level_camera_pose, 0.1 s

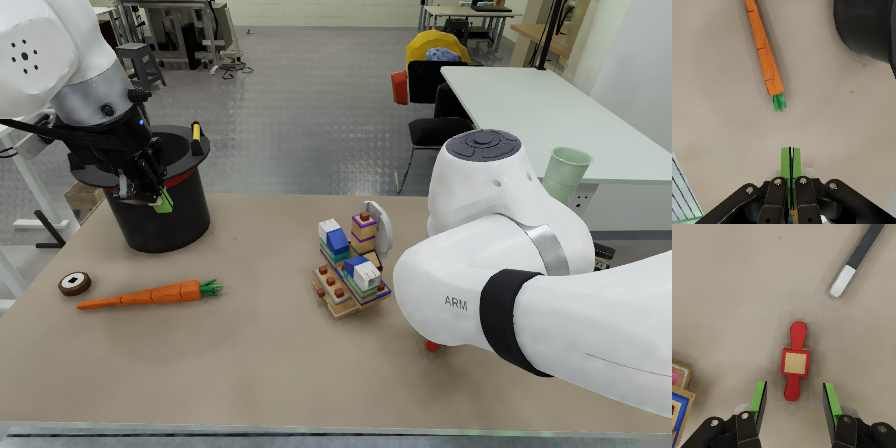R 186 494 381, 13 98 15, 76 0 -66, 49. L -266 340 475, 10 98 19, -2 -19 98, 0. Camera 562, 1 62 78, 100 -1 0
R547623345513598515576500434049 L433585369510598519498481598000

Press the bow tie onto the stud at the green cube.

R547626346516597517573500431049
